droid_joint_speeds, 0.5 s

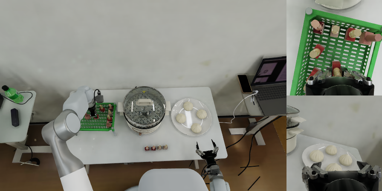R joints -107 69 50 118 12 -4 -7, 389 -383 174, 95 -2 -32, 7 -96 25, 90. L joints 134 68 -46 -57 -69 8 53, 591 336 152, 0 0 -100, -99 -15 0, 22. Camera 76 37 1348, 49 -3 -87, -3 -100 1

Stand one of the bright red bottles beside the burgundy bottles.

[0.00, 0.00, 0.00, 0.00, 0.00, 0.00, 0.00, 0.00, -0.21, -0.02, 0.02, -0.11, 0.02, 0.04, 0.10, 0.81]
